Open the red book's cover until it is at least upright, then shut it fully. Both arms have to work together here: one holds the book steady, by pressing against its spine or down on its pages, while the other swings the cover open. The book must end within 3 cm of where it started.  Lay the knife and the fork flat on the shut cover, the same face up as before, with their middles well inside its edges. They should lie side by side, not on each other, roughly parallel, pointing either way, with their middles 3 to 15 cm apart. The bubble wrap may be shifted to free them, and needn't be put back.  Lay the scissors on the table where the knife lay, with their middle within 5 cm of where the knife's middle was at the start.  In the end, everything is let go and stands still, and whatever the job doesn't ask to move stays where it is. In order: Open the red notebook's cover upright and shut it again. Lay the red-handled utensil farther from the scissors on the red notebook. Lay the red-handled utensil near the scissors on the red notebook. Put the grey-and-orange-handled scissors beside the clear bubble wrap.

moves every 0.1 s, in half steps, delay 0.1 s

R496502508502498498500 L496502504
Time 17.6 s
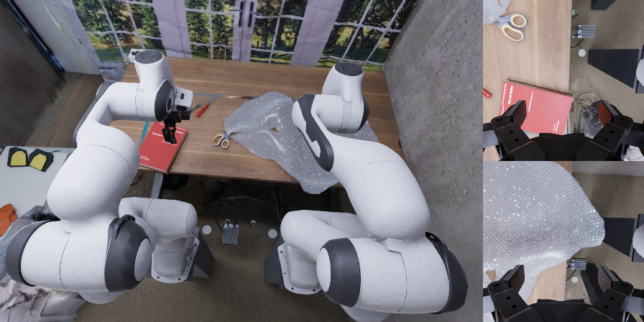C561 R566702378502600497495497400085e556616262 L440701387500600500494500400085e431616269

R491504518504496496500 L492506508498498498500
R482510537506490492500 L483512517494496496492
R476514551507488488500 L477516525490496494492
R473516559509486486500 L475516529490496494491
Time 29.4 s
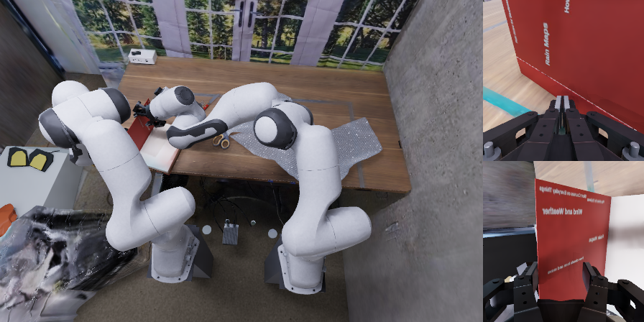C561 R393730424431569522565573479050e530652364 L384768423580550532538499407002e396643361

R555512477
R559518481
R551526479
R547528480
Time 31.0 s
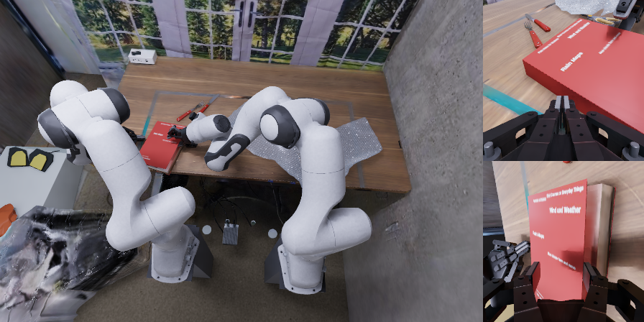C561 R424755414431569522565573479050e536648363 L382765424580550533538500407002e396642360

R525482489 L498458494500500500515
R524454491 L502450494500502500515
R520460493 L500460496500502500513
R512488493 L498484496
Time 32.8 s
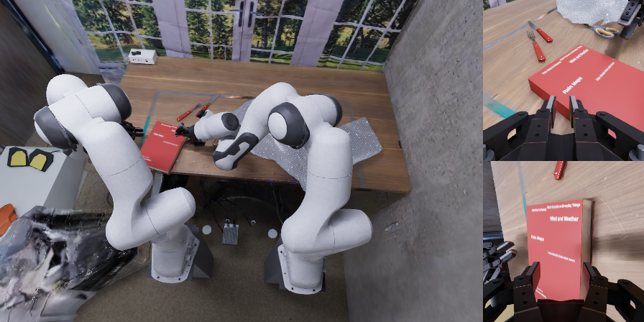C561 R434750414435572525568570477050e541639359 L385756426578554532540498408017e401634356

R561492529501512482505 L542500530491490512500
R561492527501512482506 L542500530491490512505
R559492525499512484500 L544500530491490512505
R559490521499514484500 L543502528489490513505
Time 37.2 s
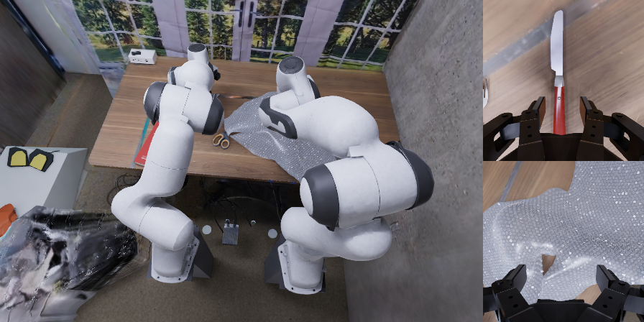C561 R548714418517596522536514408080e551608297 L454764475500600500582500443042e459645370

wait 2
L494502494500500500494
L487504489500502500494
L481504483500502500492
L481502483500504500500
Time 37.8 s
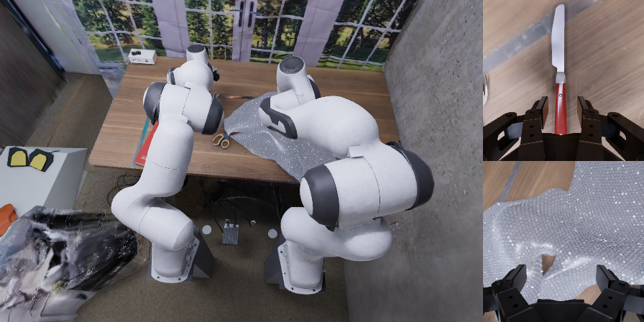C561 R548714418517596521536514408080e551608297 L452765473500600500582500442034e459645370

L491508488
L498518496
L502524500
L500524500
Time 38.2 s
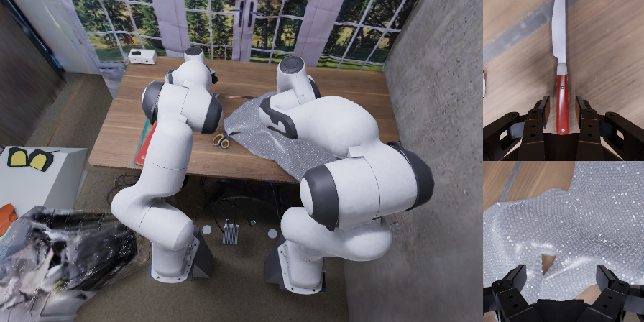C561 R548714418517596521536514408080e551608297 L451768472499600499581500441032e458645370

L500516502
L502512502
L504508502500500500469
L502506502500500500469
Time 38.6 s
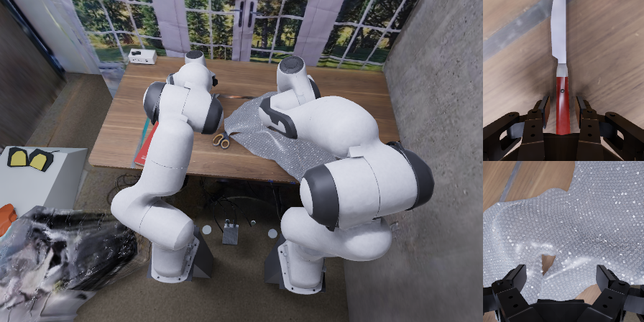C561 R548714418517596521536514408080e551608297 L451770472500600499581500441030e458646371

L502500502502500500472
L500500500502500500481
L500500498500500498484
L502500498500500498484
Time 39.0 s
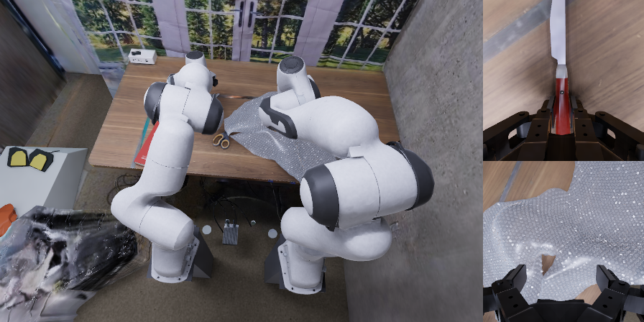C561 R548714418517596521536514408080e551608297 L451771472499600500581500441016e458647371

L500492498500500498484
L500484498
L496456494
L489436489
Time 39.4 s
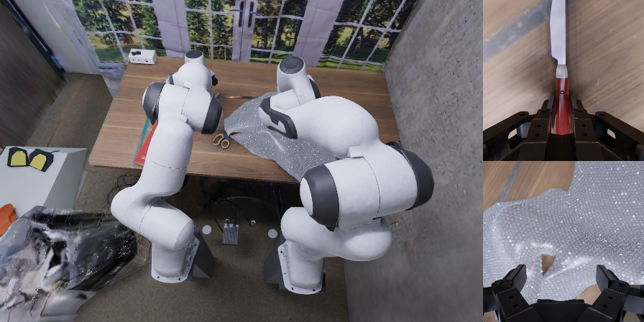C561 R548714418517596521536514408080e551608297 L451767472501600500581499442016e458644369

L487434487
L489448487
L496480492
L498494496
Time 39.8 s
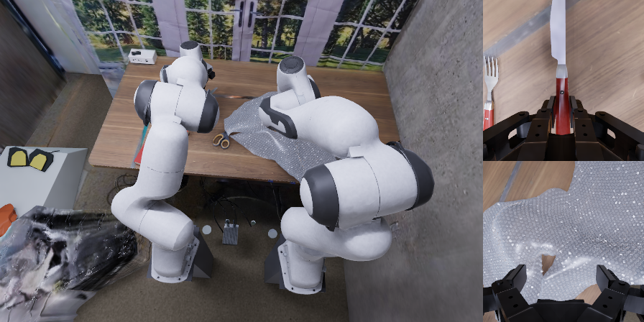C561 R548714418517596521536514408080e551608297 L449757470501600500581499441016e456638366

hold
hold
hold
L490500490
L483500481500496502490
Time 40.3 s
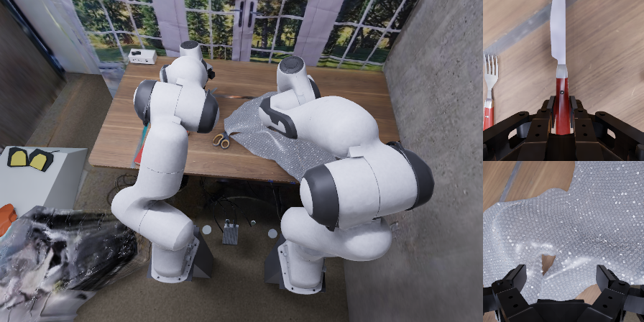C561 R548714418517596521536514408080e551608297 L449757469500600499581499441016e456637365

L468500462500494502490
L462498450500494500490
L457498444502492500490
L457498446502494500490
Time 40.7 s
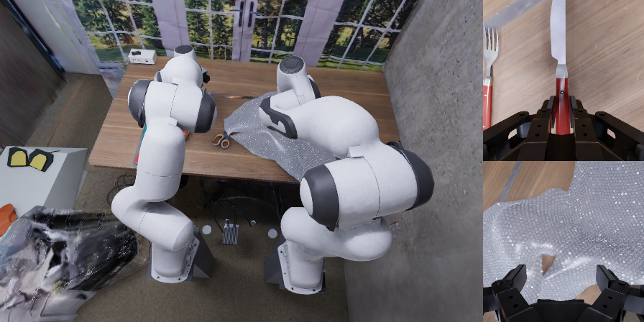C561 R548714418517596521536514408080e551608297 L442757462500600499584500445016e454633361

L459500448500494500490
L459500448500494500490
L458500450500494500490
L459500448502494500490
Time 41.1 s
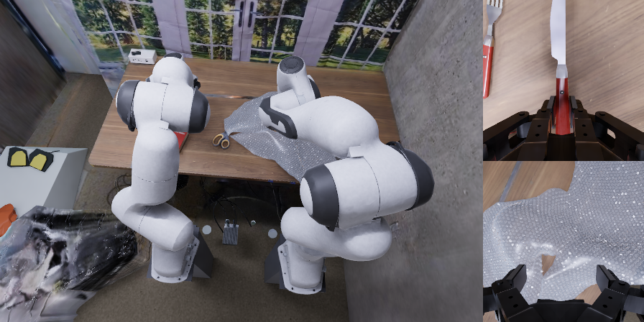C561 R548714418517596521536514408080e551608297 L433757451500600499586500450016e451627356

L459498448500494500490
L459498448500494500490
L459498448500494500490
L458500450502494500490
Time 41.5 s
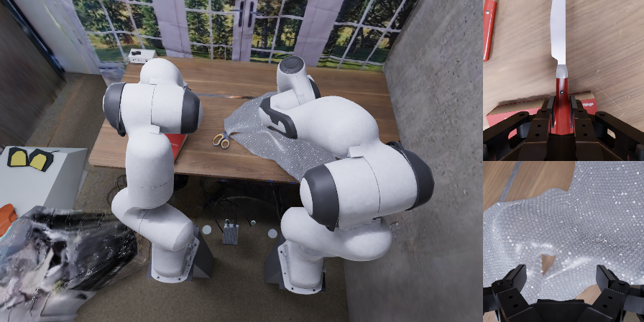C561 R548714418517596521536514408080e551608297 L423757439500600499589500455016e446622350

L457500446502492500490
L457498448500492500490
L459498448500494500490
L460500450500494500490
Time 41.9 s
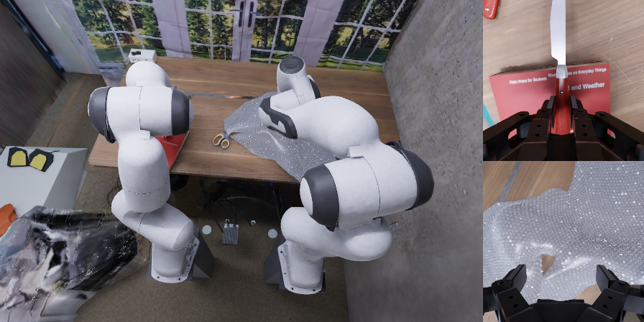C561 R548714418517596521536514408080e551608297 L416757430500600499591500460016e442618345

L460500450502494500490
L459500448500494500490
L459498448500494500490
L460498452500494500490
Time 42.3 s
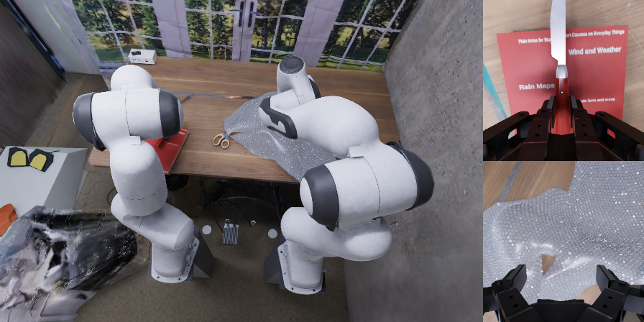C561 R548714418517596521536514408080e551608297 L406757418500600499594499465016e437615340

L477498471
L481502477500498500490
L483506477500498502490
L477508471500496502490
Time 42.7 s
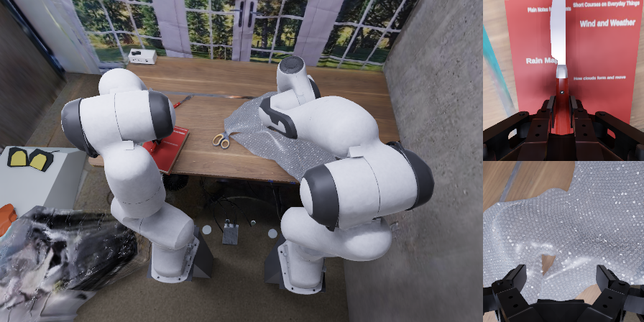C561 R548714418517596521536514408080e551608297 L401758412500600499594500467016e434614337

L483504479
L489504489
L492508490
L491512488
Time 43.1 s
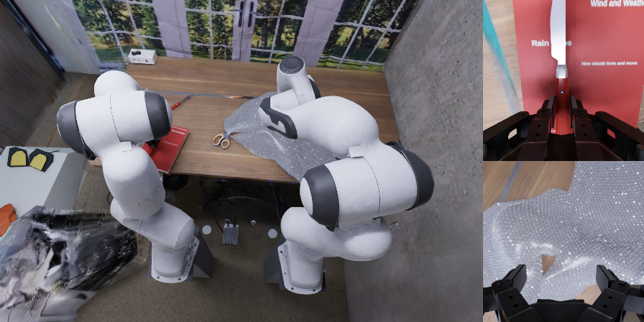C561 R548714418517596521536514408080e551608297 L398759408500600499595500468016e433614336

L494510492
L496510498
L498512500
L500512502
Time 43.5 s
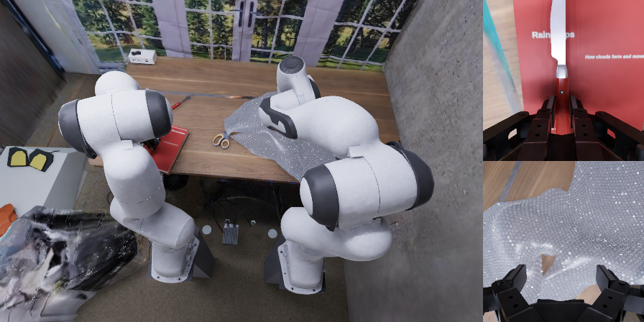C561 R548714418517596521536514408080e551608297 L397761407500600499595500468016e433614337

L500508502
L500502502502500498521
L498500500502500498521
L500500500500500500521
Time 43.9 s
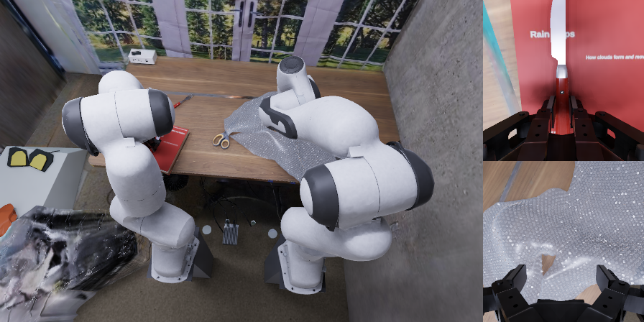C561 R548714418517596521536514408080e551608297 L397762407500600500595500468025e434615339

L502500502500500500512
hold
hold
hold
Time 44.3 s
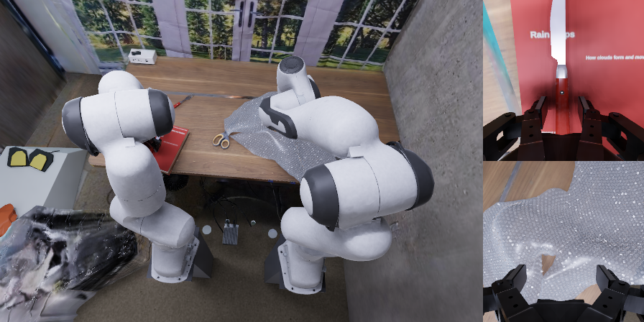C561 R548714418517596521536514408080e551608297 L397762407500600500595500468037e434615338

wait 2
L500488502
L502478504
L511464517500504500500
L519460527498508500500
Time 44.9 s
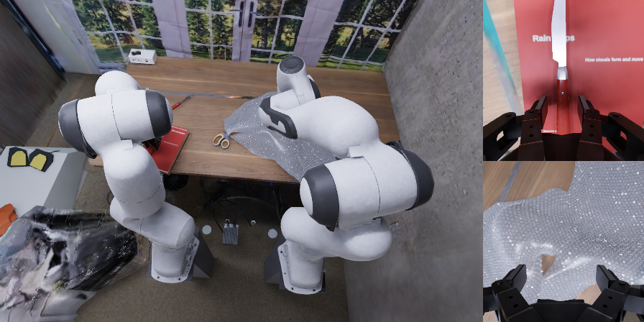C561 R548714418517596521536514408080e551608297 L398758409500600501594500467037e433614337

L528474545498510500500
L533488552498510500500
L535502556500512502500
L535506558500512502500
